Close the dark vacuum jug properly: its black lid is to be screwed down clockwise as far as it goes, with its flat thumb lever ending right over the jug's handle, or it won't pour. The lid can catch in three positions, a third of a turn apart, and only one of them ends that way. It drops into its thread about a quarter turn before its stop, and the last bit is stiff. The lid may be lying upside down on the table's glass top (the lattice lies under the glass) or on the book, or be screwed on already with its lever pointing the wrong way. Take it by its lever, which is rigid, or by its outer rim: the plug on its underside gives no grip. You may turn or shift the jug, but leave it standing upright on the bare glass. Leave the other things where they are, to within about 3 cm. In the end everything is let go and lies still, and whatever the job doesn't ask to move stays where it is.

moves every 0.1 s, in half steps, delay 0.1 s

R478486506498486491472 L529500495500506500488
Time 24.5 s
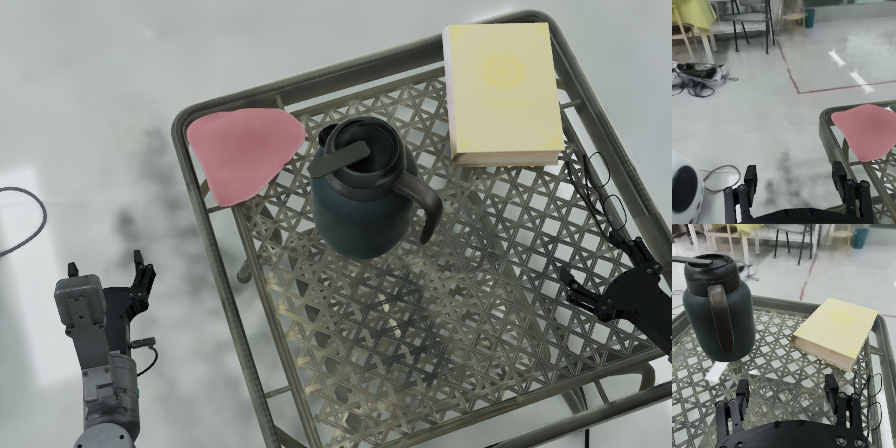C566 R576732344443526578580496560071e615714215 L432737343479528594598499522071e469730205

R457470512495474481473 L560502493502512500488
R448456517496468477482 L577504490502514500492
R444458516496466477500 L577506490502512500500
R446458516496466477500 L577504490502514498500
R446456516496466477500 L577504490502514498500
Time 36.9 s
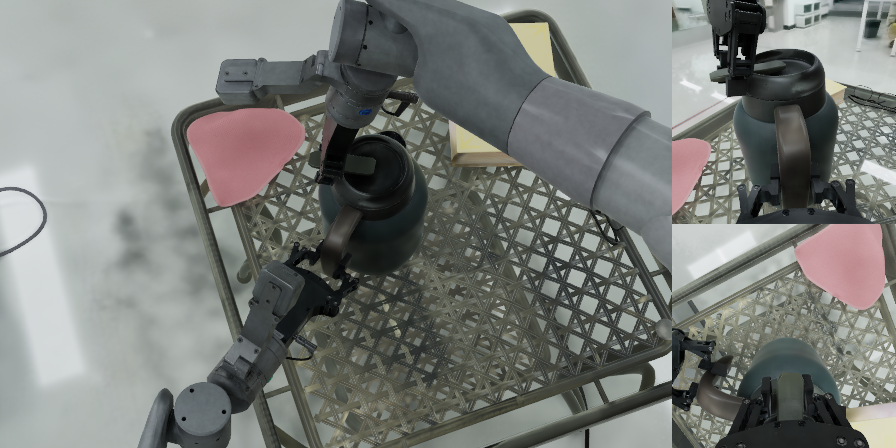C566 R498728369481598500501500600029e570644317 L501743349556521580582500443027e453724217

R502498478500480492500 L489498502500512500490
R501498482501482494500 L491498502500510500490
R506500481501480492500 L492498499500514500490
R504500478501480492500 L492500499500514500490
R503500484501486494500 L494500501500508500490
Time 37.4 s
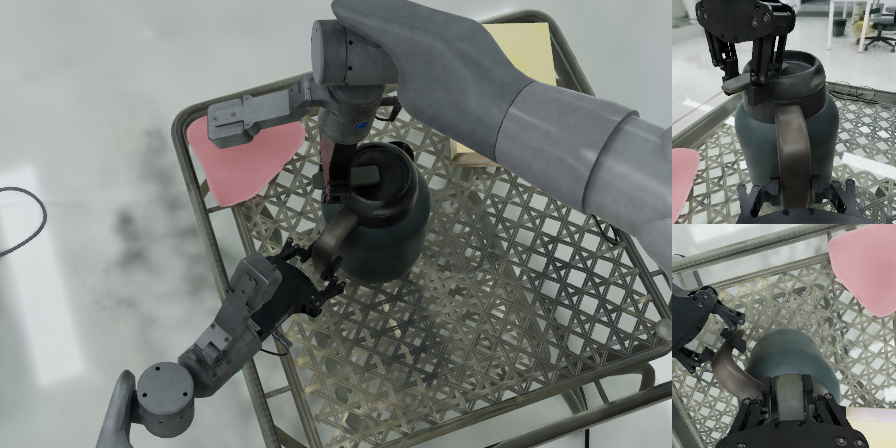C566 R499728364487599498484500599029e568641316 L499742348565521573575500433026e448722222

R503498486501488496500 L496500501500506500490
R503498486503486494500 L496500499500508498490
R503500486503486494500 L496500499500510498490
R503500486501486494500 L498500500500510500490
R502500490501490496500 L500500500500506500490
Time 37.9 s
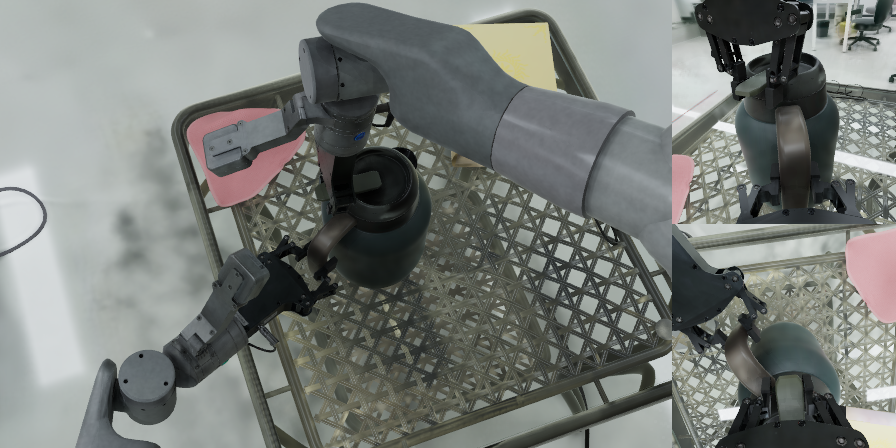C566 R500728360493600498472500596029e567638316 L497742348571521567569501427026e447720225

R501500494
hold
hold
hold
hold
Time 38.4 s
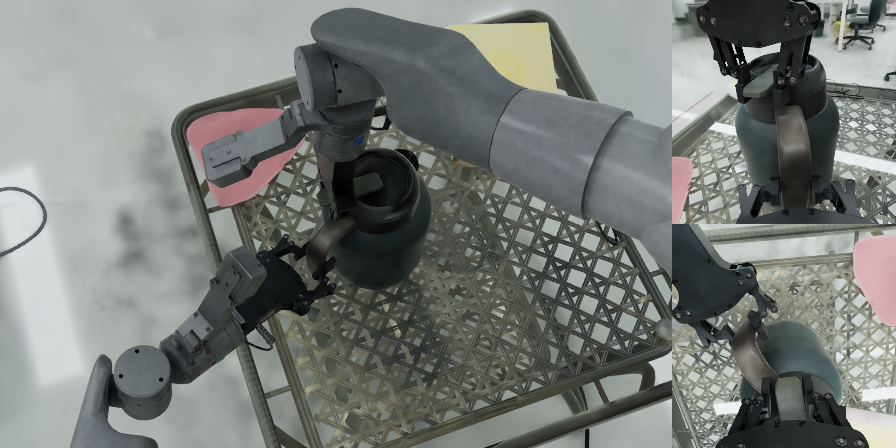C566 R500728359494600498470500595029e567638315 L497742348572521567568501427026e446719226

R500500502500496500471
R498500502500492500471
R498498500500490500475
R496500499500488500475
R498492498500490500476
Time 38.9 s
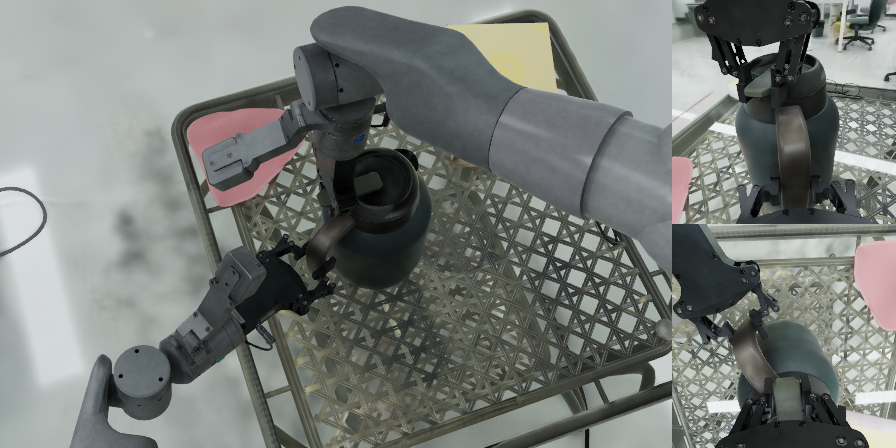C566 R500727359494600498465500594024e567638315 L497742348572520567568501427026e446719226

R499484496500492500490
R501482494500488500490
R501484492500482500490
R505490487500474500490 L500500500500504500490
R507494483500466502490 L500500502
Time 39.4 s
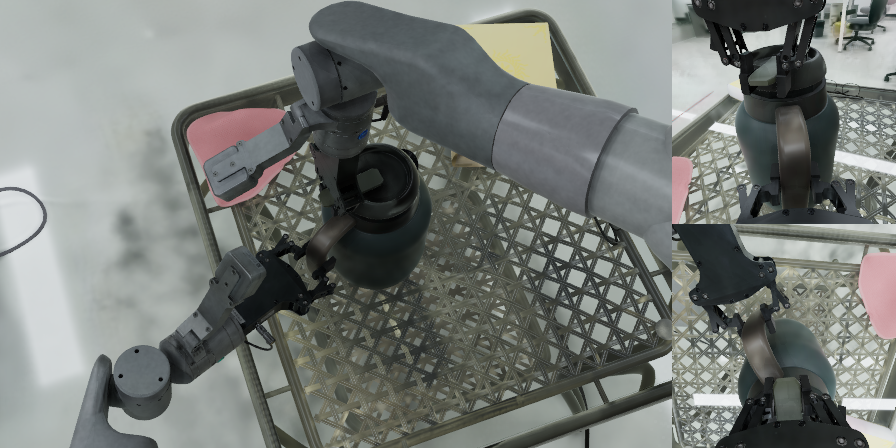C566 R501725358495600497451500587024e568635315 L497742348572520566567501426026e446719227

R509496483500462502490 L500500502498506500490
R511498484500464500490 L500500502500506500490
R511498484500464500490 L498500502500506500490
R513498484500462500490 L497500504
R513496486500462500490 L499500504500504500490
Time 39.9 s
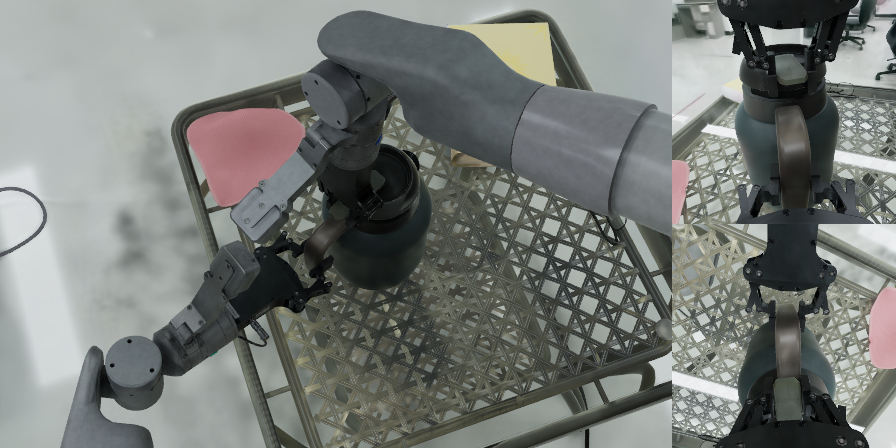C566 R505725354496600495424500565024e571633315 L497742349575521563564500423027e446718229

R515496486500464500490 L497500504500506500490
R515496486500464502490 L497500504
R514498488498464502490 L497500504500504500490
R514498488498464500490 L497500504500504500490
R516498491500462500490 L497500504500504500490
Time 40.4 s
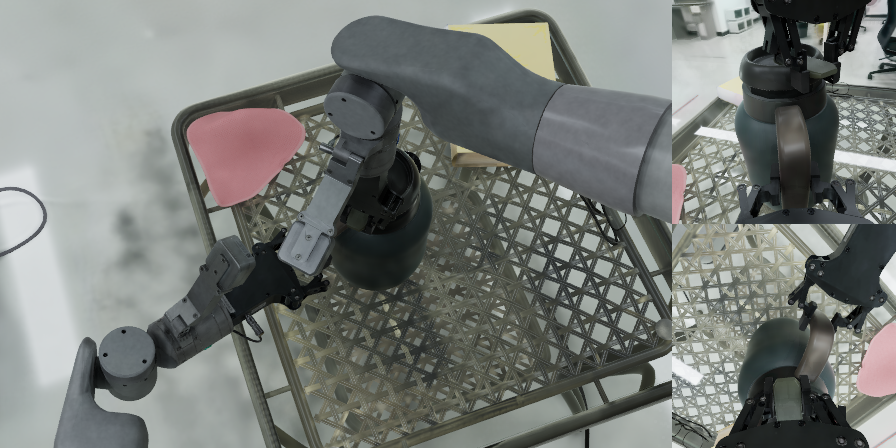C566 R509724351498600494408500540024e575632315 L496742350577520560561500421027e446717232

R518498491500462502490 L497500504500504500490
R516498493500464502490 L497500504500506500490
R517498495500464500490 L497500506
R517498495500464500490 L497500506500504500490
R517498497498464502490 L495500505500504500490
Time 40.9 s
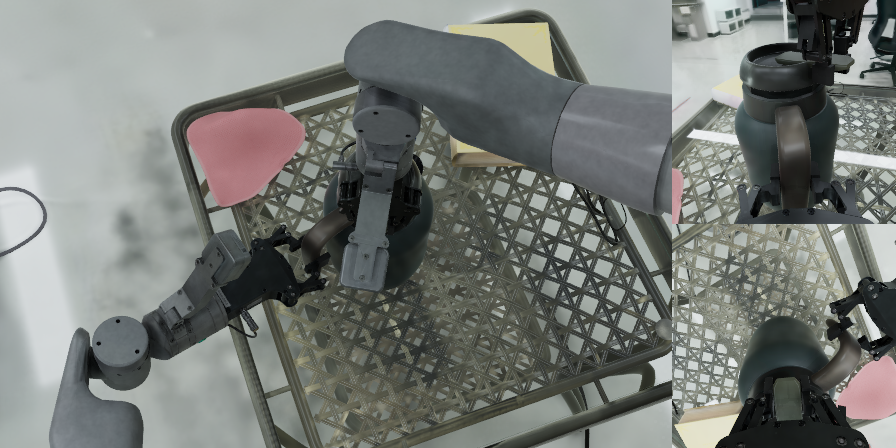C566 R514724350500600494400501507024e578631315 L496742350580520557558500419027e446716235

R516498499498462502490 L495500505500504502490
R516500501500464502490 L495500505500504502490
R514500501500464502490 L495500505
R514498501500464500490 L495500505500504500490
R514498503500464500490 L495500505
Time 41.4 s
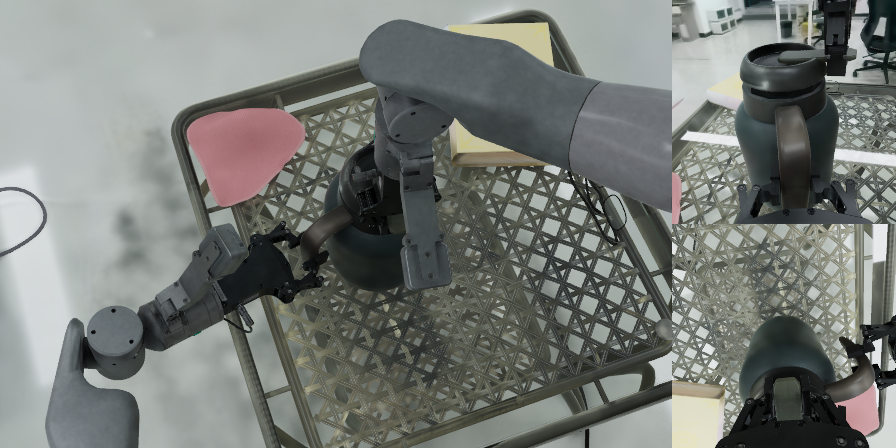C566 R520724351503600494404501470024e581631315 L495742351582521553554500416027e446714238

R514502503498468502490 L495500503500502500490
R510506502498474502490 L495500503
R508506501498476502490 L495500503
R502504500498486502490 L495500503500502500490
R498508498 L495500503
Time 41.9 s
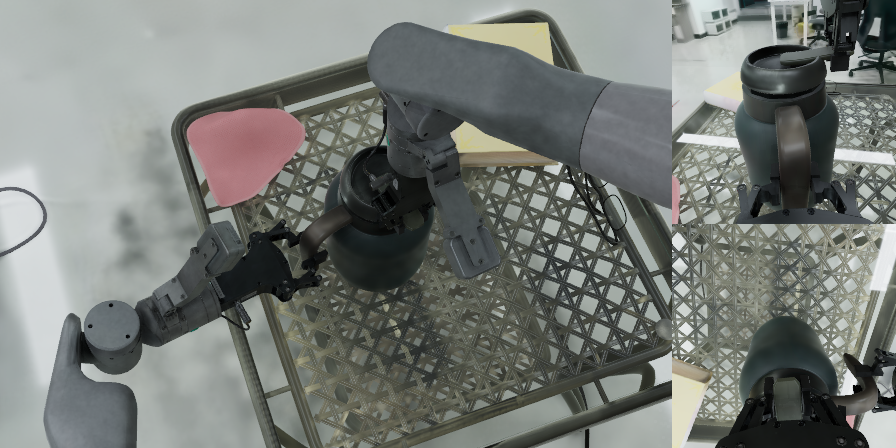C566 R523725352504600494413500450024e584633316 L495742351583521551553500415027e446713240

R498512498500496500490 L498500502
R498512498 L498500502
R496506497
R497502495 Le492494500
R497500495 Le490494500
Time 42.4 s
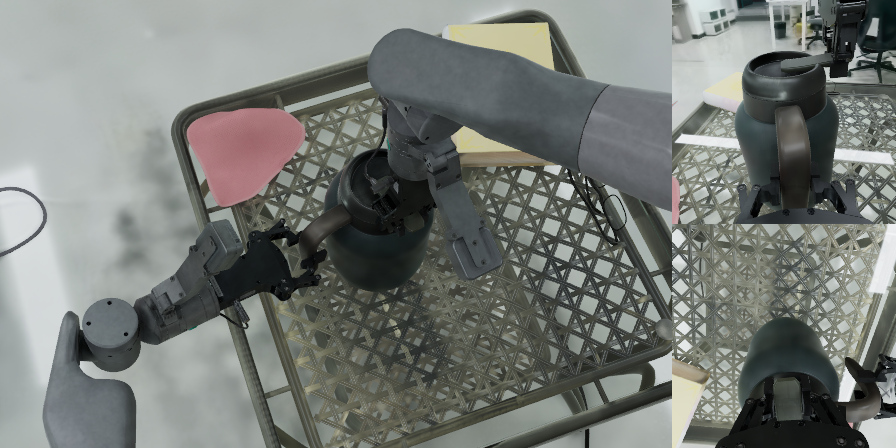C566 R523727352504600495414501449024e584635317 L495742351583520551552500415027e446713241

R497500495
R497500495
R497500495
R496500497
R496500497
hold
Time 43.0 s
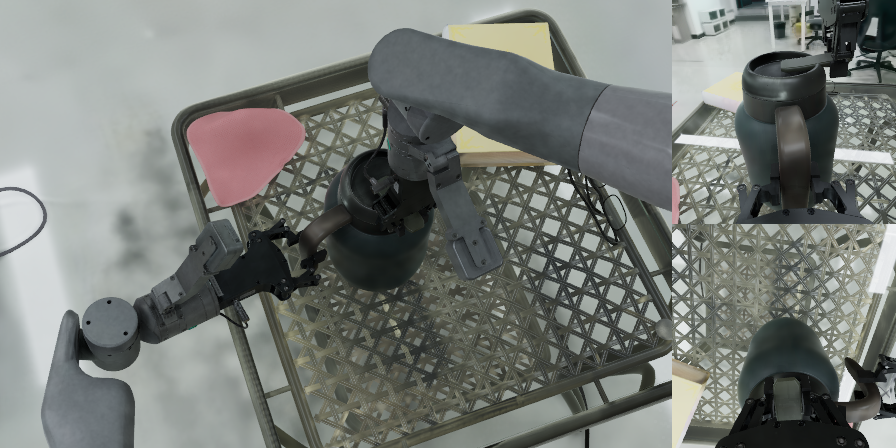C566 R523727352504600495414501449024e584635317 L495742351584521551552500415027e445712241

hold
R498500498500500500520
R498500498500500500520
R500500500500500500517
R505500505500502500505
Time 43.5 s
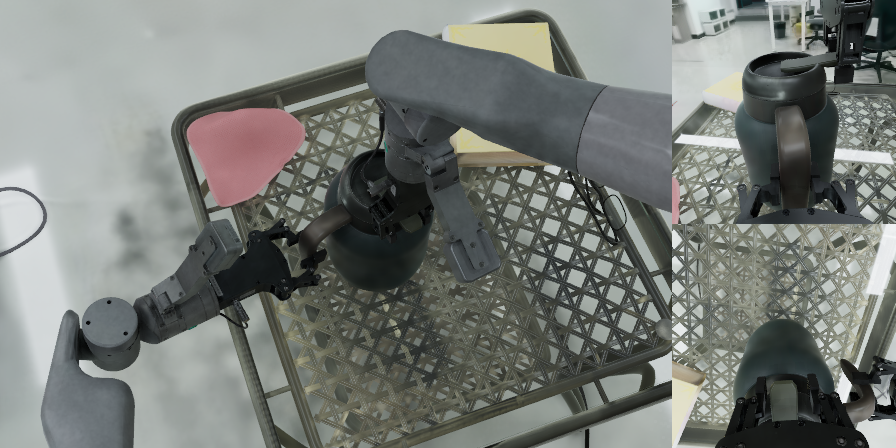C566 R523727351503600494414500448040e583635317 L495742351583521551552500415027e445712241

R483502491500510500500
R462502475500520500500
R449500478502528498500
R450500486503534496500
R451500501502536498500
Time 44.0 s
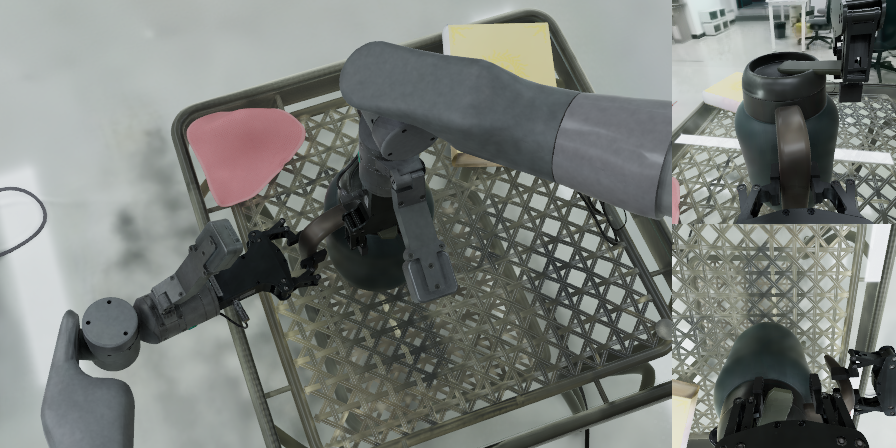C566 R513728346502600493406499467043e577634316 L495742351583521551552500415027e445712241

R454500508500532498500
R474502507500520498500
R478502510502516498500
R479500514500518498500
R477502514500516500500
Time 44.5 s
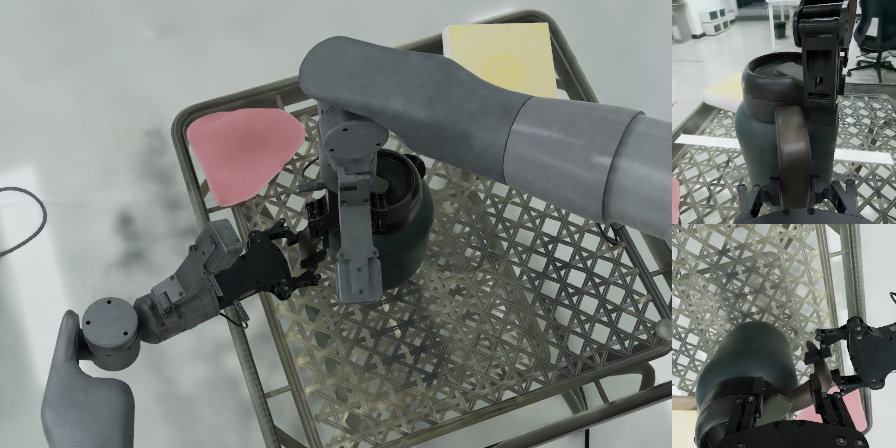C566 R504727348501600493401500486043e569635315 L495742351583521551552500415027e445712241

R486502512502510500500
R488500510500508500500
R488500510500510500500
R488500512502510500500
R488500510502508500500
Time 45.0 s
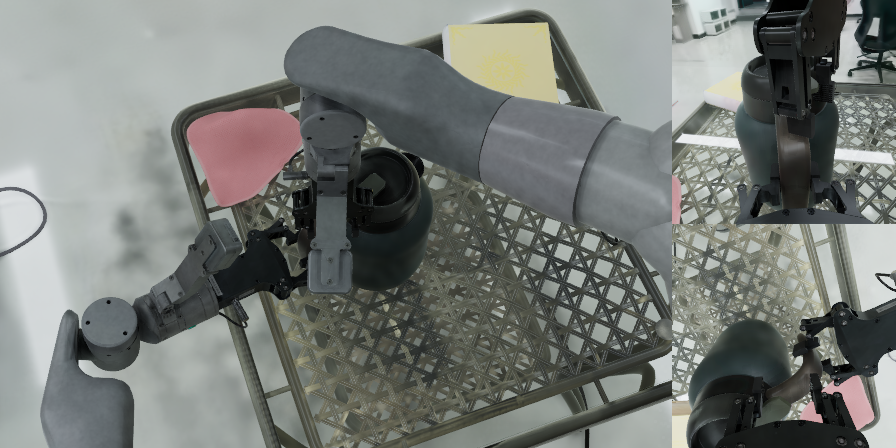C566 R500728350500600493400500496043e565638315 L495742352583521552553500415026e445712241

R488498512500510500500
R488498512500510500500
R492498509
R497498506
R499498504
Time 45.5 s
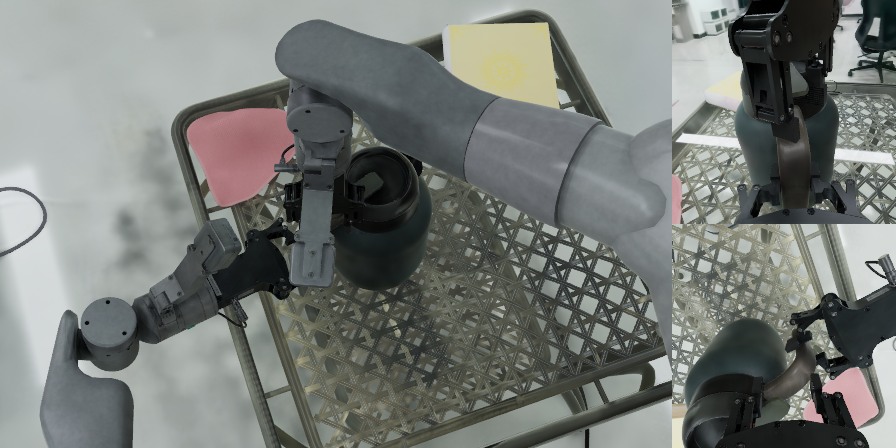C566 R499728352500600493400500501044e563638314 L494742352583521552553500415026e445712241

R499498504
R499498504
R499498504
R499498504
R499498504
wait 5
R505494493 L500500498500500500535
R514488482 L500500498500500500535
R519466473 L498502502500498500530
R522450470 L495502505500496500511
R518448469 L479496490
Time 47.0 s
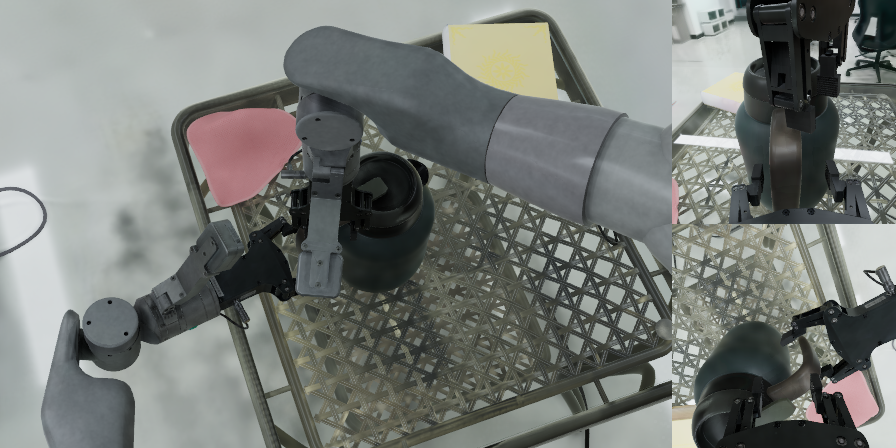C566 R501722347499600493400499502044e567633314 L495742351583521551552500415060e444712240

R517456475 L468492478
R514464480 L464494475
R510478488e503468486 L480496486
R505490495e494476487 L484498489
R508498501 L484496489
